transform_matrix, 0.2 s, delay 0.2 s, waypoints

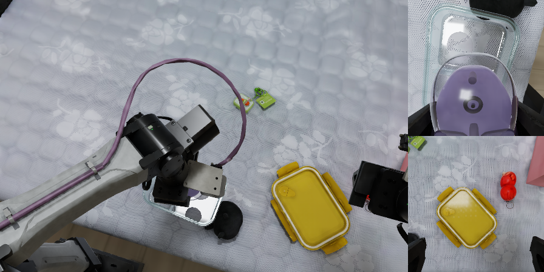R 279 -278 305, 48 0 -87, 0 -100 0, 90. L 220 64 154, 1 -13 -99, -99 -12 1, 61. Camera 81 -24 806, 37 11 -92, 28 -96 0
right matrix: 0.875 0.001 0.484 0.279 0.002 -1.000 -0.001 -0.278 0.484 0.002 -0.875 0.305; gripper: 0.090
left matrix: 0.117 -0.993 0.010 0.220 -0.985 -0.118 -0.127 0.064 0.128 0.005 -0.992 0.154; gripper: 0.061

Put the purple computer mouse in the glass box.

left matrix: -0.026 -1.000 -0.014 0.215 -0.987 0.028 -0.160 0.038 0.160 0.010 -0.987 0.117; gripper: 0.056
